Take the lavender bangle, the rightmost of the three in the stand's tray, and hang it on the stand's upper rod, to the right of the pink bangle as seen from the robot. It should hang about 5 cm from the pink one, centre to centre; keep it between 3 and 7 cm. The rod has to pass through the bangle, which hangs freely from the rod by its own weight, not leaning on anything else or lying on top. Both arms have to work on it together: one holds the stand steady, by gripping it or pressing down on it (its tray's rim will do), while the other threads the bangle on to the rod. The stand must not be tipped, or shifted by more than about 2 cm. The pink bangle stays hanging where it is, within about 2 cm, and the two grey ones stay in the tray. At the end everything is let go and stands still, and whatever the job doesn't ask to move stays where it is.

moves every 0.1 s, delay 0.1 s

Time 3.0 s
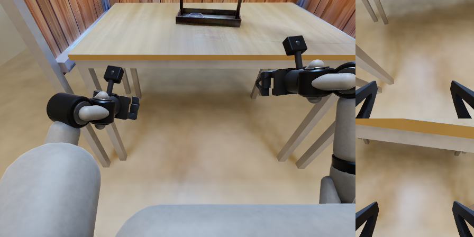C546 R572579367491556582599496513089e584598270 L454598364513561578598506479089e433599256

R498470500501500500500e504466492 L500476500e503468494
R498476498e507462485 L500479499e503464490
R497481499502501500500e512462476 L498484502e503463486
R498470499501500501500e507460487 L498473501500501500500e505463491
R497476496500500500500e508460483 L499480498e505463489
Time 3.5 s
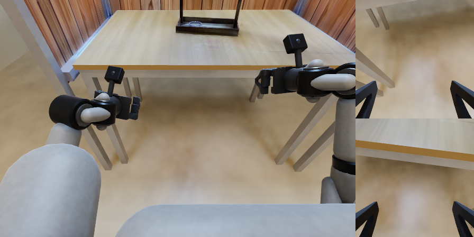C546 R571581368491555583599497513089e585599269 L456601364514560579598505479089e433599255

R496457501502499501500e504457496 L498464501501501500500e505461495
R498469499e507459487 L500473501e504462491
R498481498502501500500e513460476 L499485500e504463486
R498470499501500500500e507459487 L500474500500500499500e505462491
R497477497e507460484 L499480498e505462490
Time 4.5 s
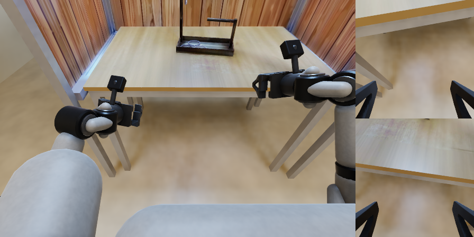C546 R570583368489553584599498515089e587599266 L457607364518559579597502476089e433600251

R497482497502501500500e511459477 L499485500e504461488
R498470498501500500500e506458488 L499475500500501500500e504461492
R497477495499501499500e505459486 L499480499e504461492
R496458501501499501500e502457497 L499464501500501500500e504460497
R497468499502500501500e506458488 L500473501e503460494
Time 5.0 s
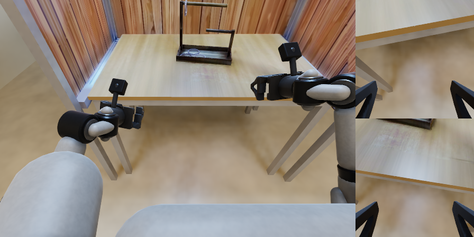C546 R569584367487553584599499516089e588599264 L458609364520558579597501475089e433600249

R497480498503502500500e510459478 L498485501e503460490
R498471498500500500500e506458488 L500474501500501499500e503460493
R496477495499501499500e505459486 L498480498e503460491
R496457501502500501500e504456496 L500465500e503460496
R497468498502501500500e507457487 L499473500e503460494
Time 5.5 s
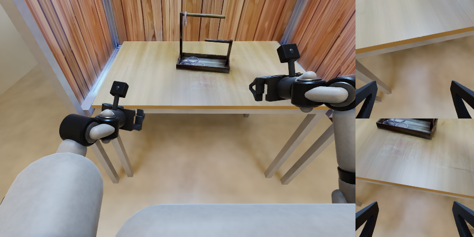C546 R568585367486552584599500517089e589599263 L459612364522558579596500474089e433600248

R496458500502499501500e506456494 L500466500500501500500e503460496
R498469499e509456487 L499474501e503460493
R498481497502502500500e511458477 L498486501e503460490
R499493497501502499500e509469478 L498495500e503470491
R499500495e506479483 L497499498e504480493
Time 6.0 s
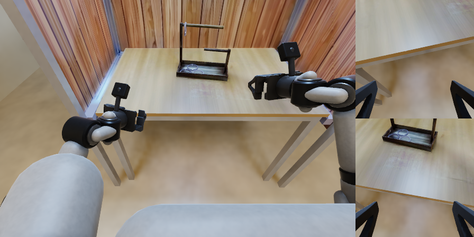C546 R567585368484549586598501517089e590599262 L459614364523557579596500473089e432600248

R500497496 L498497499
R500497498 L499497500
L498501501
L498503500
L499503500
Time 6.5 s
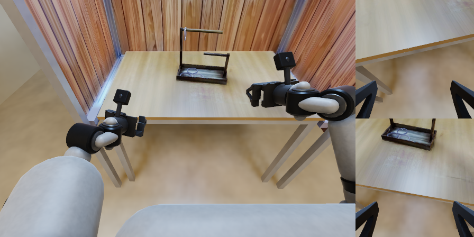C546 R567590367485550585599501517089e592599258 L459619364522558578596500473089e433600246

hold
hold
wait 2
B505499500
B510498500
B514497500
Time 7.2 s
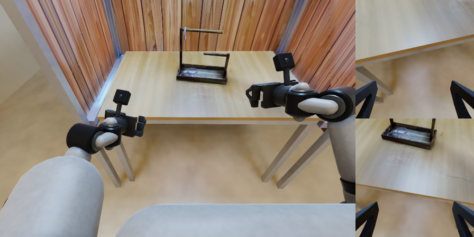C546 R566590367485550585599501517089e592599258 L459619364522558579596500473089e433600246

B517496500
B518495500
B519495499
B519495499
B519495500
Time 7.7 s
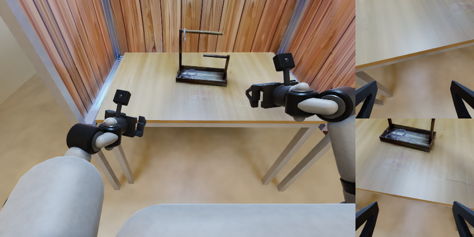C546 R566590367485550585599501517089e592599258 L459619364522558579596500473089e433600246

B519495500
B518495500
B518495500
B518495500
B518495500
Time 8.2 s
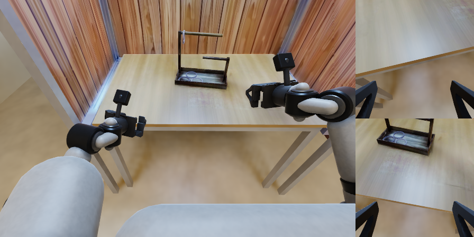C546 R566590367485550585599501517089e592599258 L459619364522558579596500473089e433600246

B519495500
B519495500
B519496500
B519496500
B518496500
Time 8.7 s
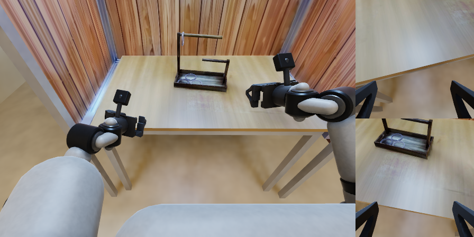C546 R566590367485550585599501517089e592599258 L459619364522558579596500473089e433600246

B518495500
B518495500
B518495500
B519495500
B519495500
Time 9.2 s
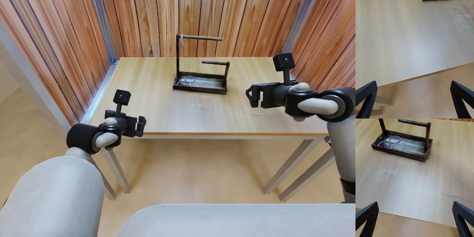C546 R566590367485550585599501517089e592599258 L459619364522558579596500473089e433600246

B519495500
B518495500
B518495500
B518495500
B518495500
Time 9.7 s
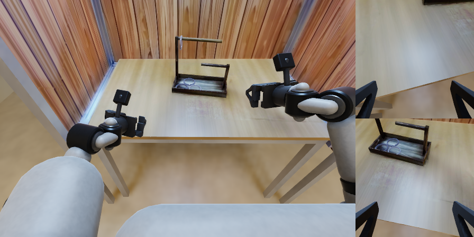C546 R566590367485550585599501517089e592599258 L459619364522558579596500473089e433600246

B519495500
B519495500
B519495500
B519496500
B518496500
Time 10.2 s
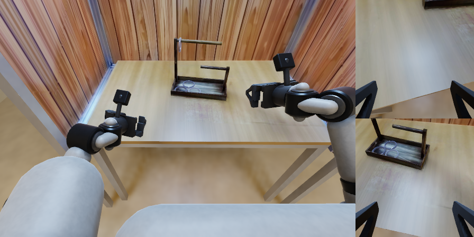C546 R566590367485550585599501517089e592599258 L459619364522558579596500473089e433600246

B518496500
B518495500
B518495500
B519495500
B519495500
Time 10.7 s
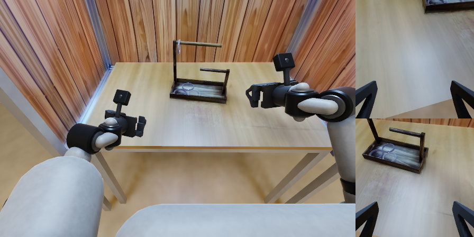C546 R566590367485550585599501517089e592599258 L459619364522558579596500473089e433600246

B519495500
B519495500
B518495500
B518495500
B518495500
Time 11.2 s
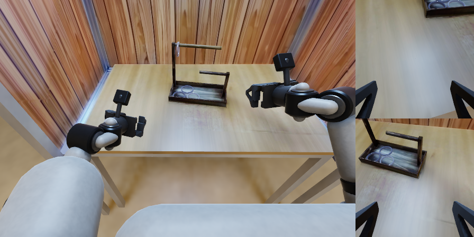C546 R566590367485550585599501517089e592599258 L459619364522558579596500473089e433600246

B518495500
B519495500
B519495500
B519496500
B518496500
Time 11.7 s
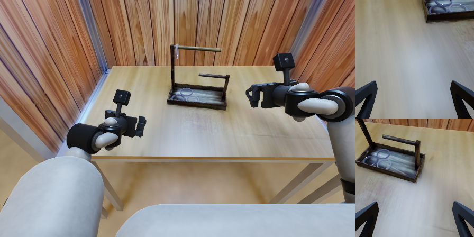C546 R566590367485550585599501517089e592599258 L459619364522558579596500473089e433600246

B518496500
B518495500
B518495500
B519495500
B519495500
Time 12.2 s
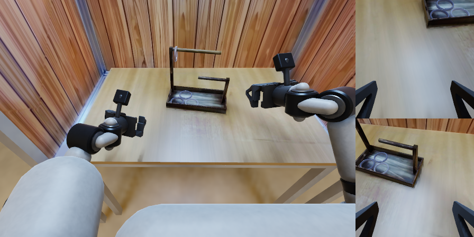C546 R566590367485550585599501517089e592599258 L459619364522558579596500473089e433600246

B519495500
B519495500
B518495500
B518495500
B518495500
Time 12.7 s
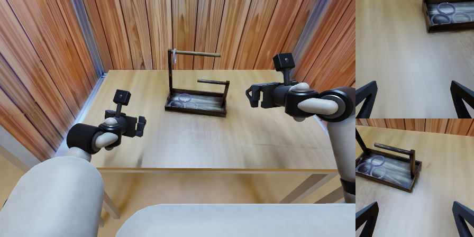C546 R566590367485550585599501517089e592599258 L459619364522558579596500473089e433600246

B518495500
B519495500
B519495500
B519496500
B519496500
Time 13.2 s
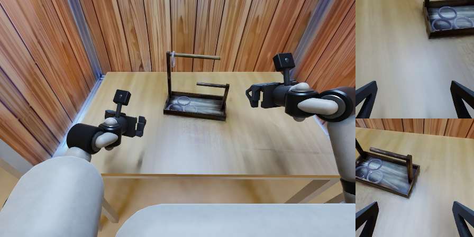C546 R566590367485550585599501517089e592599258 L459619364522558579596500473089e433600246

B518496500
B518495500
B518495500
B518495500
B519495500
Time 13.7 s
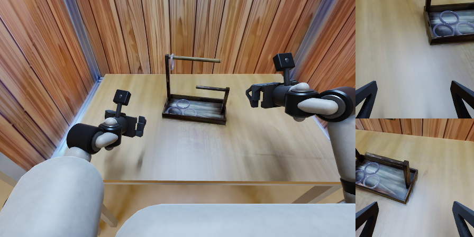C546 R566590367485550585599501517089e592599258 L459619364522558579596500473089e433600246

B519495500
B519495500
B518495500
B518495500
B518495500
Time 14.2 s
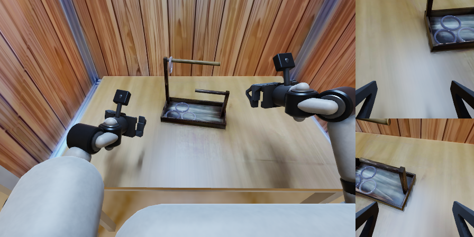C546 R566590367485550585599501517089e592599258 L459619364522558579596500473089e433600246

B518495500
B519495500
B519495501
B519496500
B519496500
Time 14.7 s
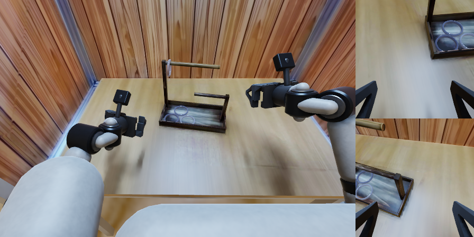C546 R566590367485550585599501517089e592599258 L459619364522558579596500473089e433600246

B518496500
B518495500
B518495500
B518495500
B519495500
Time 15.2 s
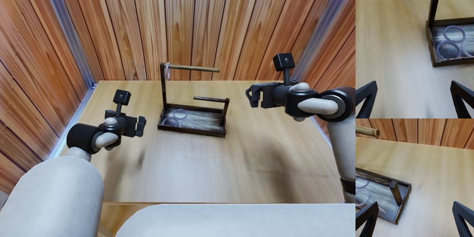C546 R566590367485550585599501517089e592599258 L459619364522558579596500473089e433600246

B519495500
B519495500
B519495500
B518495500
B518495500
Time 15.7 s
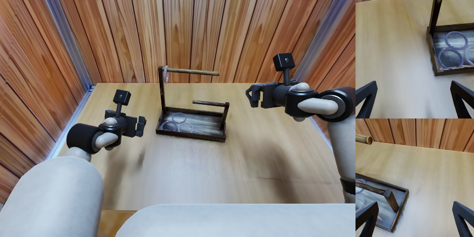C546 R566590367485550585599501517089e592599258 L459619364522558579596500473089e433600246

B518495500
B518495500
B514497500
B509498500
hold
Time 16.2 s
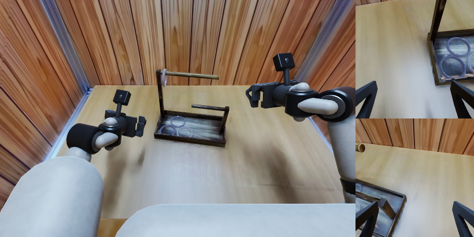C546 R566590367485550585599501517089e592599257 L459619364522558579596500473089e433600246

hold
hold
hold
R494501499501494495460 L502500501500500500460
R488503499501488490460 L503502503499499500460
R486506497499485487460 L504503504499499500462
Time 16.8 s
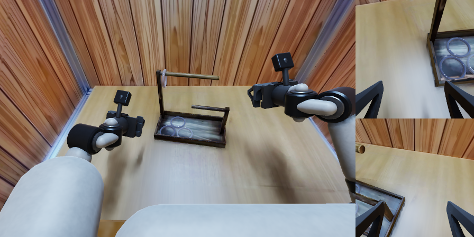C546 R565591367484550585598496521064e596595257 L459620364523558578596500472064e433600246

R487503498500485487480 L502500505499499501483
R488501498501485487495 L502501504
R487503498501484487500 L503502504499499501500
R488503498501484486500 L503502504499498500500
R487503498501485487500 L503502504498498500500
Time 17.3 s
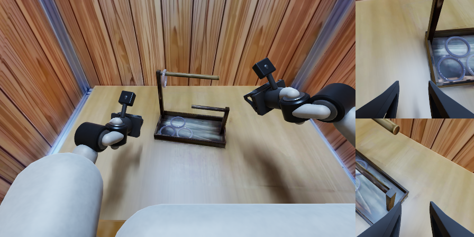C546 R558594366472554579585476546033e611577258 L462622365522560577596499473035e434601249

R487502498501485487500 L502502504
R487501498501485487500 L503501504499499501500
R488500499501485487500 L502501504
R488500500501485488500e505468512 L503502504499499501500
R489500500501485488500e503469512 L502502504498499501500e511505506
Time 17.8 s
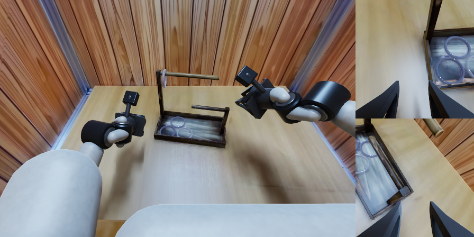C546 R550597364464561571562458567033e616564262 L464624367521562576597499474035e436602251

R490499501501486487500 L504502504e513506506
R489499501501486487500 L506501504499499500500
R487501499501485488500 L506502503
R485499500501485489500e497481511 L503501504498499500500
R485499500501485489500e496481512 L502502504
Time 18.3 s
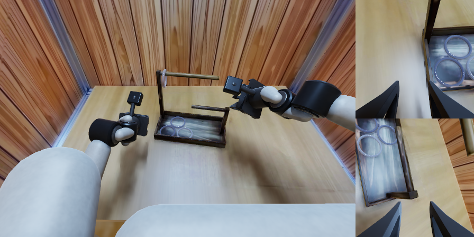C546 R545600363462570561531447579033e616554267 L466627368520564574597499475035e440604254

R487496502502485488500 L503501504499499501500
R486497502502485488500 L504502504499499501500e512504505
R484501498501485489500 L503501504499498501500e514504506
R484501498501485489500e493488512 L506502504498499499500
R484501500501485489500e492486514 L506503503
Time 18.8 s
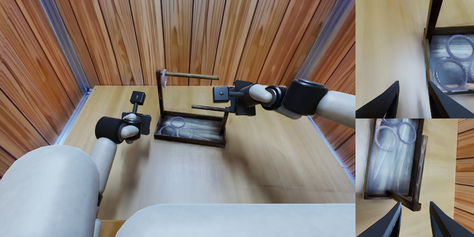C546 R537603361463578551493444582033e613549272 L468629370518566573597499477035e444605256

R485498502501485488500 L503501504499499501500
R484497501501485488500 L504501504499499501500
R483500498501484488500 L504502504498499501500e512503506
R484502498501484489500 L503502504e514503506
R485502499501485489500 L507502504498499499500
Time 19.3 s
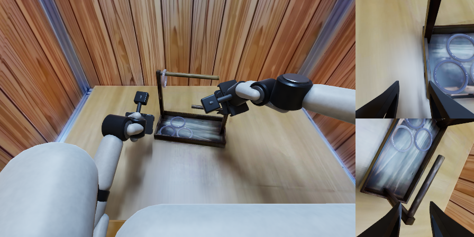C546 R532604361468584543462447576033e610546278 L469631372515568572598500479035e447606259

R485503499501485488500 L506502503
R484504499500485488500 L504501504
R485507501500485488500 L503501504499499501500
R486511502501485488500 L503502504
R486516502501485488500 L504500504499499501500
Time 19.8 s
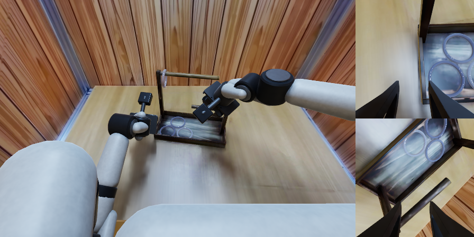C546 R526608361477590536433458562033e604546285 L472633373516570570598499479035e451606261

R486519503500485488500 L504502504498499501500e513502506
R487523505500485488500 L504502504e514502506
R487525505501485488500 L507501503498499499500
R487527504501485488500 L506502503
R486526505500484488500 L505502504
